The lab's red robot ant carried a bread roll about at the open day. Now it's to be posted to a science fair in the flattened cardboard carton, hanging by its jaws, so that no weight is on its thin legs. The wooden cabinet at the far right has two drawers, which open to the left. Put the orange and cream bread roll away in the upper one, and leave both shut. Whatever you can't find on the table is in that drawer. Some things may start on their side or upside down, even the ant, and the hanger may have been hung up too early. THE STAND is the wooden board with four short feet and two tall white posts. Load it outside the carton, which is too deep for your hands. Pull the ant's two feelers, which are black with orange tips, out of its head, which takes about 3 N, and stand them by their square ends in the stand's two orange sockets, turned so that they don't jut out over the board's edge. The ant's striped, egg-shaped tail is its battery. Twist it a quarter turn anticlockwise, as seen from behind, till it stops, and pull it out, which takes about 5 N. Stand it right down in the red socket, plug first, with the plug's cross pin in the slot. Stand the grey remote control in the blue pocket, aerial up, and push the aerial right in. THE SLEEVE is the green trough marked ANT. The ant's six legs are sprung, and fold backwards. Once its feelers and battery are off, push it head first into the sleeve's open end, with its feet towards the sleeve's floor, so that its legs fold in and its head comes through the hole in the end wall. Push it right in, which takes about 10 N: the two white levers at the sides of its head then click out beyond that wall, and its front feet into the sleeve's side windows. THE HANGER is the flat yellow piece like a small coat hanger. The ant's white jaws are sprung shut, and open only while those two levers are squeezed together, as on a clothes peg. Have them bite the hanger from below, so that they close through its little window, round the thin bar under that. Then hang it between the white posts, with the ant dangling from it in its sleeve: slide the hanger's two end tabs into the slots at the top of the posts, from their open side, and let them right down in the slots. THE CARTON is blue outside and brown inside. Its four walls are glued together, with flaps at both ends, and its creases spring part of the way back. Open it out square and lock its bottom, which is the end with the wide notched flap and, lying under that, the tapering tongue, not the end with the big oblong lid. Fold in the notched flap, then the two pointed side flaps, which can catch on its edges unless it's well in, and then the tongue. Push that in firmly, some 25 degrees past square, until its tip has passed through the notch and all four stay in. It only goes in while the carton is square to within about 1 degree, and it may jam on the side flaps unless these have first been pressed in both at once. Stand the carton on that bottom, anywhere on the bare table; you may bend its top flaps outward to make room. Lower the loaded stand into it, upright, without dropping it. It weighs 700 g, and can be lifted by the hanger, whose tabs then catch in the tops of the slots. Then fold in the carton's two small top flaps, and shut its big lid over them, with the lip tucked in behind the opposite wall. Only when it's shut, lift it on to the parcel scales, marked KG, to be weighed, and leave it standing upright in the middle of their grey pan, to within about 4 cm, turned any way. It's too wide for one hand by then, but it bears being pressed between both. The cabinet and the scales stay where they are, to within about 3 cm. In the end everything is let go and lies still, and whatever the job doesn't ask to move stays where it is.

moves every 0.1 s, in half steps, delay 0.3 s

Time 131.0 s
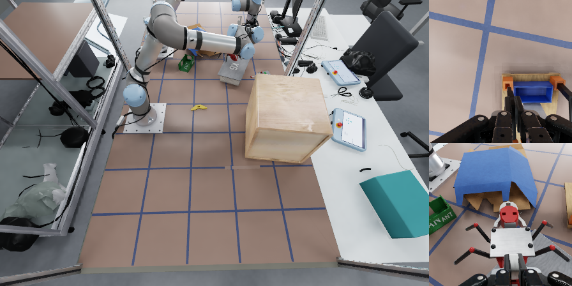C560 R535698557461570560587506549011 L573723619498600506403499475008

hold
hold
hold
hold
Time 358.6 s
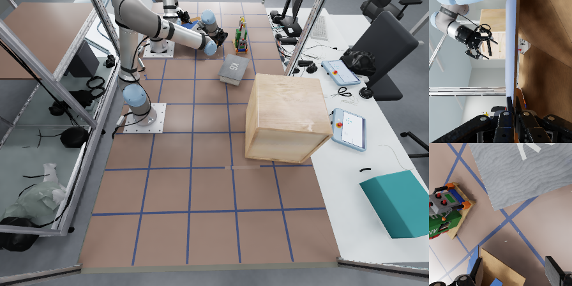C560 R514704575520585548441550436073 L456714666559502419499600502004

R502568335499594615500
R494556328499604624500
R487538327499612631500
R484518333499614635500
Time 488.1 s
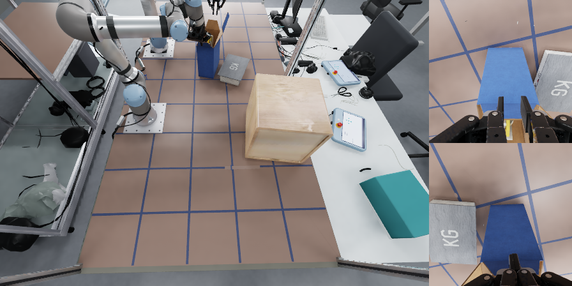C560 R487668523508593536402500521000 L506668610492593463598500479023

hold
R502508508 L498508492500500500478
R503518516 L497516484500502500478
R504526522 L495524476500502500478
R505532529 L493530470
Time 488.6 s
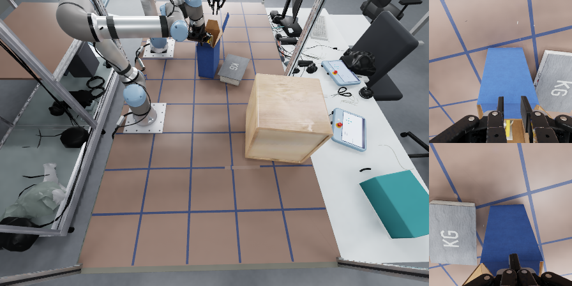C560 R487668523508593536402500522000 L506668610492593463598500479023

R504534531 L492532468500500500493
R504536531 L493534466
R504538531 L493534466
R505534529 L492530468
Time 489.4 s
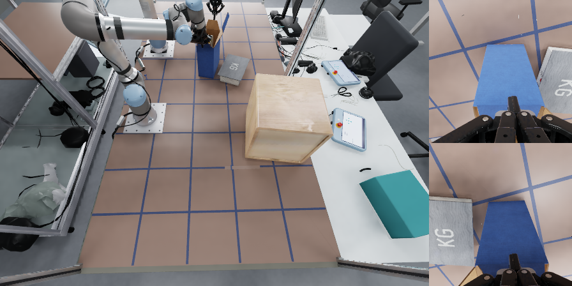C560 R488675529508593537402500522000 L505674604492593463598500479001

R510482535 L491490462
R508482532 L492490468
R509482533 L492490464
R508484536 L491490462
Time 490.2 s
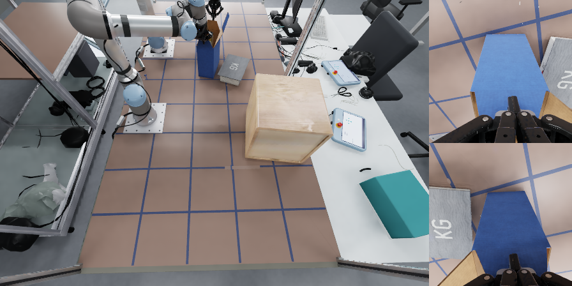C560 R490674537508593537402500522000 L503674596492593463598500479001

R510500535 L492504464
R511504537 L491508462
R508504532 L492508468
R509508533 L491512467
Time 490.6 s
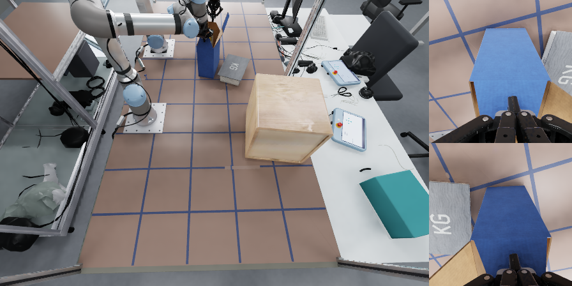C560 R491673541508593537402500522000 L502673592492593463598500479001

R510512535 L493518466
R507512530 L493516470
R507518530 L493522470
R507522530 L493524470
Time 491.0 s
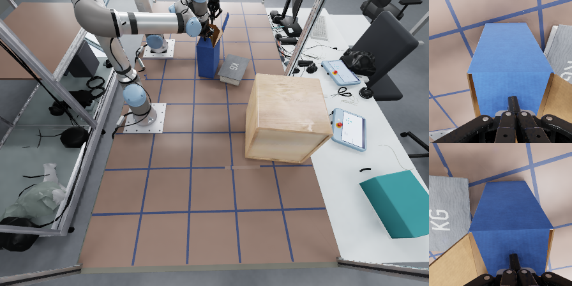C560 R492674545508593537402500522000 L501674588492593463598500479001

R507520525 L493522477
R507522523 L493524477
R506524522 L494526478
R504512514 L496514486
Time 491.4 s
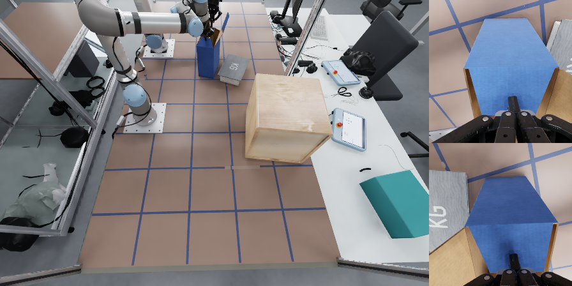C560 R493676549508593537402500522000 L501676584492593463598500479001

R503500505 L499498494
R501484497 L501484502
R498472492 L502470508
R498460486 L503462512
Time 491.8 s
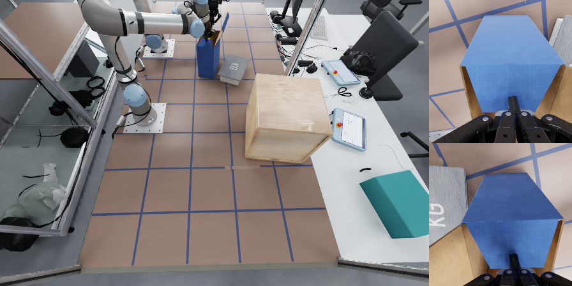C560 R493679552508593537402500522000 L500678582492593463598500479001

R499454483 L503458516
R498452481 L504456518
R498450481 L504456518
R498450481 L504456518
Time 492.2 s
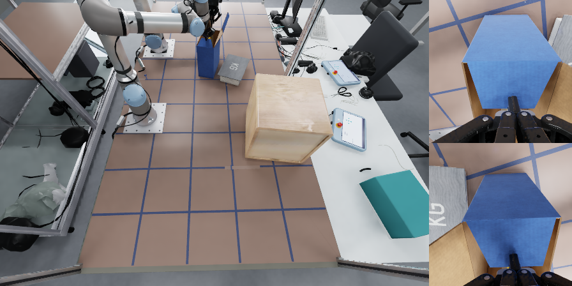C560 R493677551508593536402500522000 L500676583492593463598500479001

R496454482 L503460516
R499466487 L501470513
R498476492 L500480509
R500486496 L500490504
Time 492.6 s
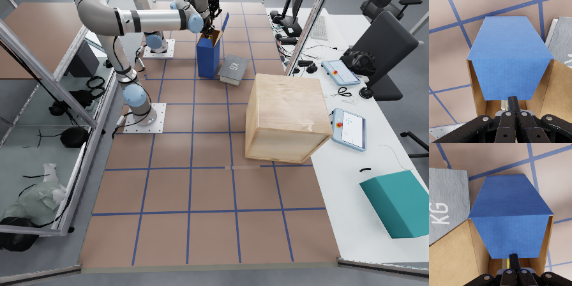C560 R493671549508593536402500522000 L501670585492593463598500479001

R501490497 L499494503
R501494497
R501496497
hold
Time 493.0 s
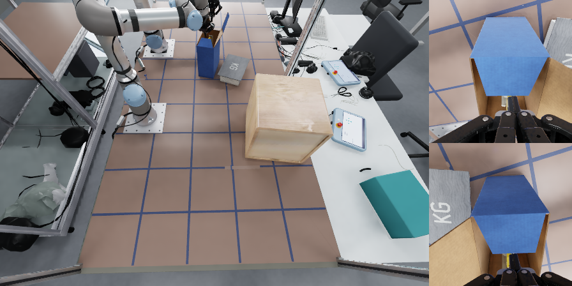C560 R492668548508593536402500522000 L501668586492593463598500479001

hold
hold
hold
hold
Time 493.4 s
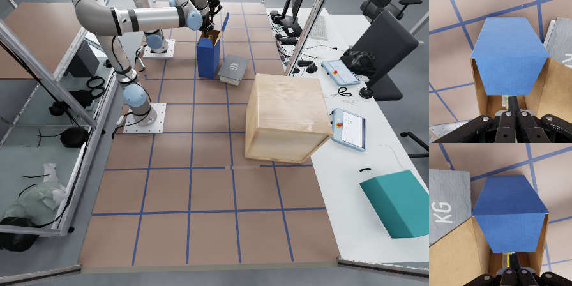C560 R492667547508593537402500522000 L501667586492593463598500479001

L502502499499500503500
L503502501499492507500
L504504500496484515500
L507504501494470525500
L512504501493456537500
L514504502491444546500
L517502503490434558500
L521502503489424567500
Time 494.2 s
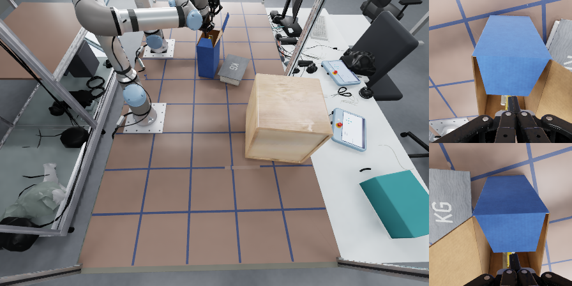C560 R493667547508593537402500522000 L501667586489592462599505484001

L524500504491418575500
L529498506493412583500
L533496509493410589500
L538492511496408595500
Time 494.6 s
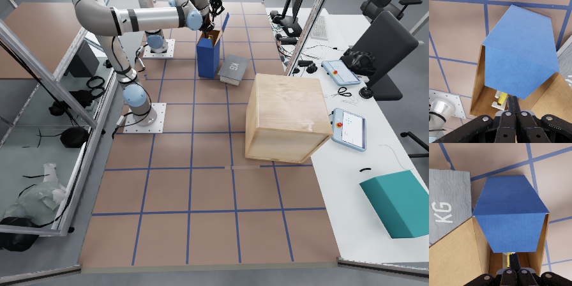C560 R492667547508593537402500522000 L503668586480587454596527510001

L542492514498408598500
L545490516498410600500
L546490518499414602500
L547488520500420599500
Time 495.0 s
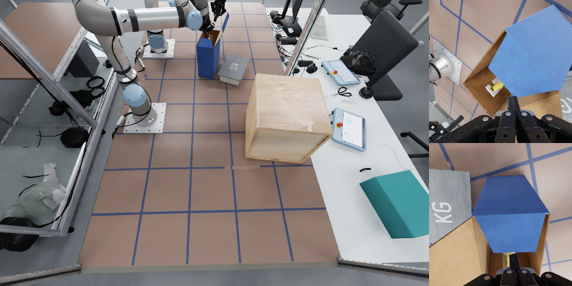C560 R492668547508593537402500522000 L507667587470576442571558540001

L548490522501426597500
L546490523502434590500
L543492522503444582500
L538494520503452572500
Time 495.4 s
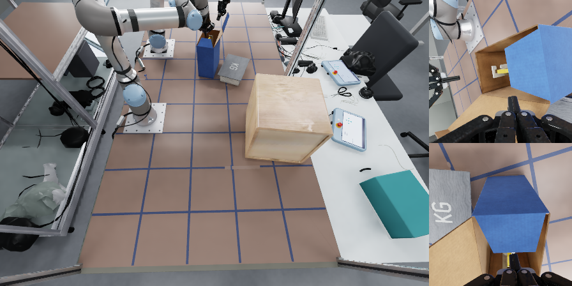C560 R492668547508593537402500522000 L512666589465562430523579558001

L532494516501462559500
L523496511501474544500
L517498508499484527500
L511500504501490515500
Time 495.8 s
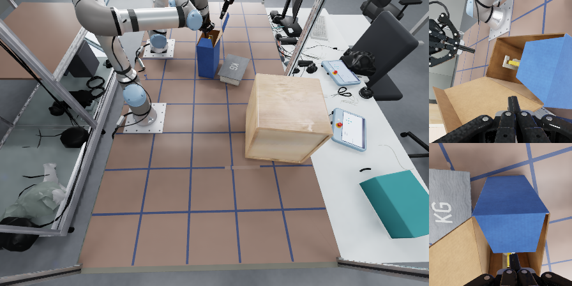C560 R492668547508593537402500522000 L517665592464550421480578559001

L505500502500494509500
hold
hold
hold
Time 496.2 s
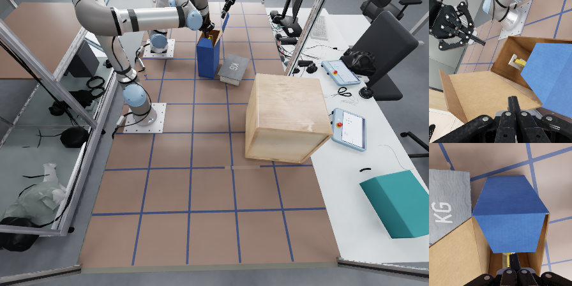C560 R492668547508593537402500522000 L519664593464545418465574557001

L502500499499498503500
L502500499501494513500
L504500498502486528500
L504500498502478546500
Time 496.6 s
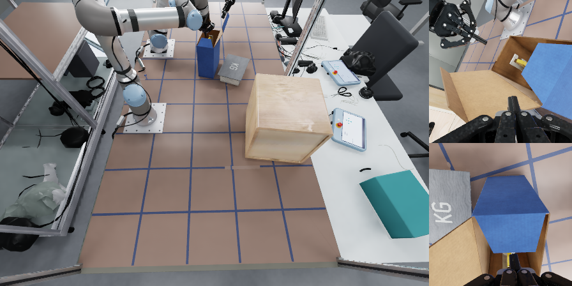C560 R492668547508593537402500522000 L520664593464544418462574556001

L507498497502468565500
L510496498502462583500
L514494498503458600500
L518494500503456614500
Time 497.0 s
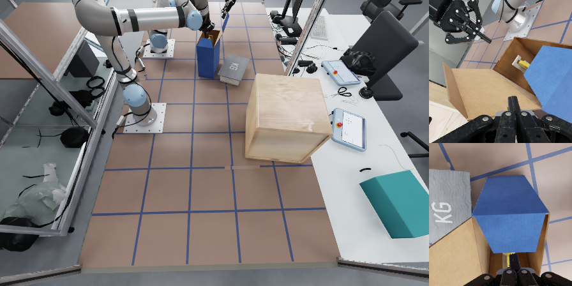C560 R492668547508593537402500522000 L520664593464541416452569554001

L523494502502456623500
L527494505502458627500
L530494508502460627500
L534494511502466623500
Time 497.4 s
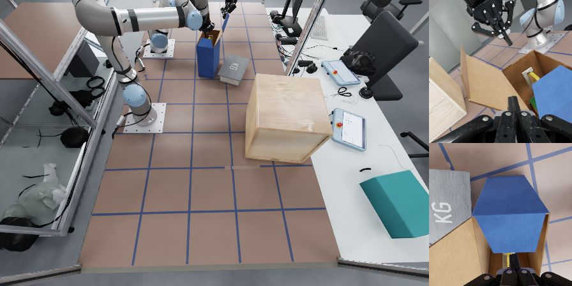C560 R492668547508593537402500522000 L522664593466528410421543543001

L532496512501470615500
L530498512498476600500
L527498511499482582500
L519500509498488561500
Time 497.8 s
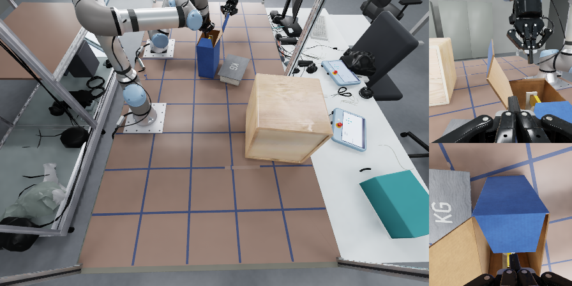C560 R492668547508593537402500522000 L525663593471511405404495528001

L513500505499492540500
L508500503499496522500
L503500501501498511500
hold
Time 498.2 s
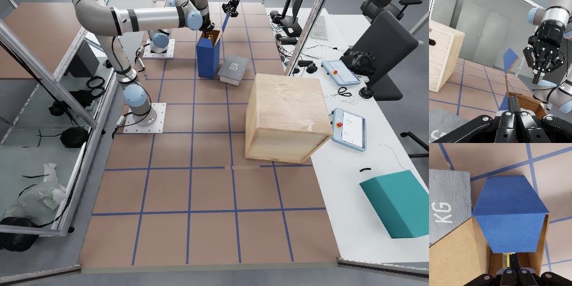C560 R492668547508593537402500522000 L528663595477501403411460520001

hold
hold
hold
R499500503497502499500
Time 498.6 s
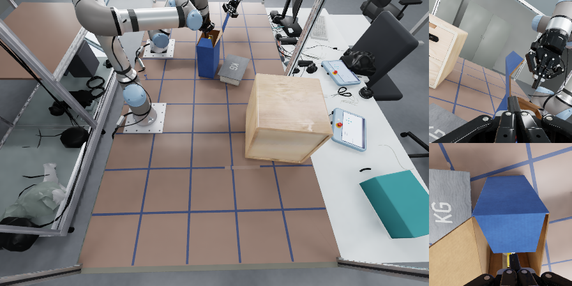C560 R492668547508593537402500522000 L529663595479500402413454519001

R497498508489502496500
R494496516479504492500
R490490527466504485500
R488482536455506479500
R485466549448506469500
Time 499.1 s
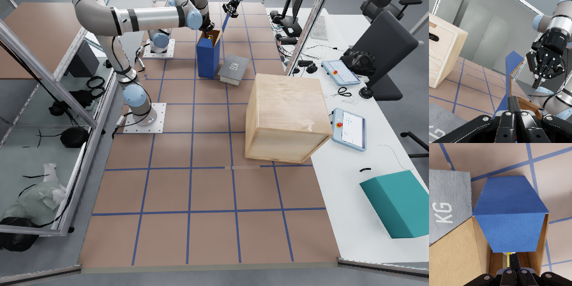C560 R492667548509593535402501522000 L529663595479500402414453519001

R482450561444508460500
R479430572446508450500
R474414581450508444500
R469402585457508441500
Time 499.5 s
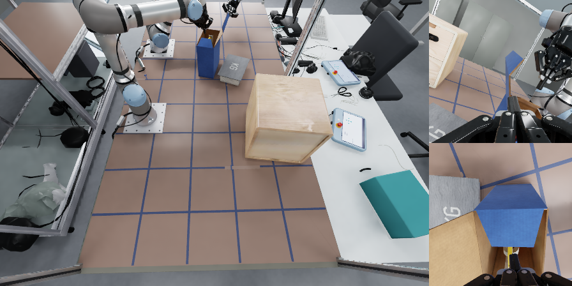C560 R491665552517597519404513523000 L529663595479500402413454519001

R466398582467506443500
R464406574474504448500
R470424558483502459500
R478450539490500474500
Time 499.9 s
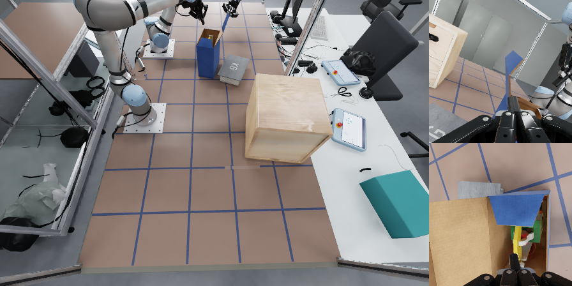C560 R488656561538592497410538521000 L529663595479500402413454519001

R487470524493500486500
R493486512497500493500
R496494506
hold
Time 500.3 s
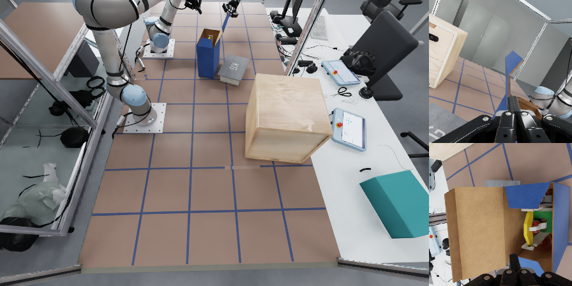C560 R485646568554583489419555518000 L529663595479500402413454519001

hold
hold
hold
hold
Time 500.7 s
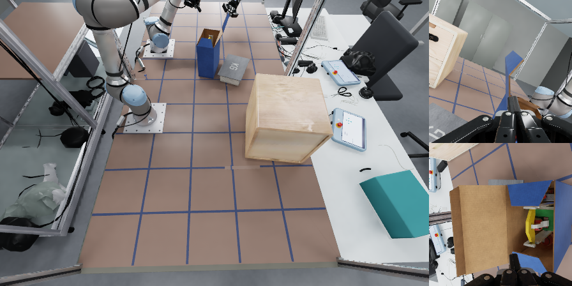C560 R484645569556582488420557517000 L529663595479500402413454519001

hold
L499500489501500502524
L497502479499500503524
L495502471500498504524
L492502468500498504524
L491502467502498504509
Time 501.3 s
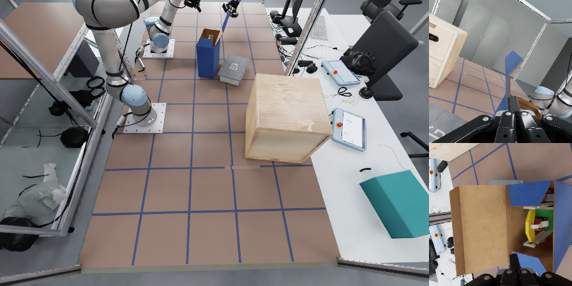C560 R484645569556582488420557517000 L529663595479500402413454519001

L492502468
L493502470
L494500474
L493500477
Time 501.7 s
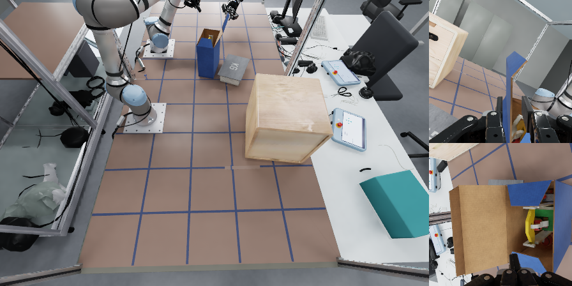C560 R484645569556582488420557517000 L528664591479500402414452518025

L494498478
L495498480
L496498482
L495498485
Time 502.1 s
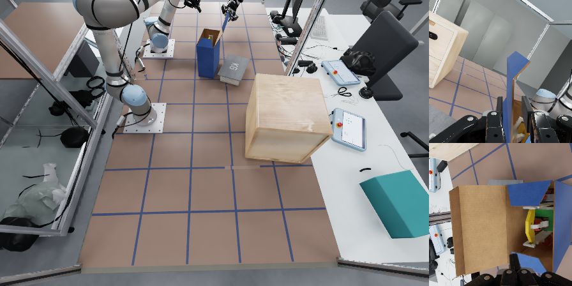C560 R484645569556582488420557517000 L528664588480500402414451518025

L495498485
L496498486
L497500488
L498500490
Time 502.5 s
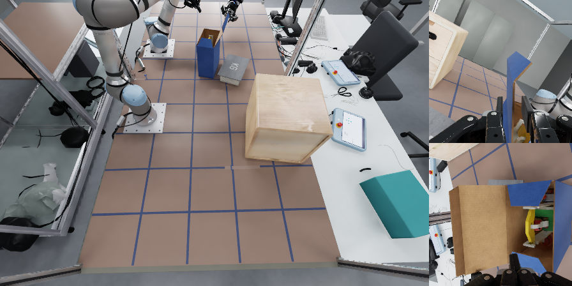C560 R484645569556582488420557517000 L527664586480500402414451518025

L498500490
L498498490
L496498491
L496498491
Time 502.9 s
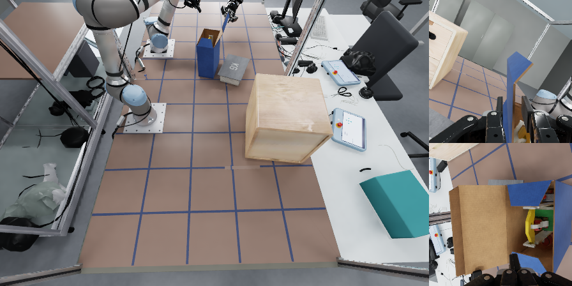C560 R484645569556582488420557517000 L527664584480500402414451518025

L496498491
L496498491
L498498492
L498498492
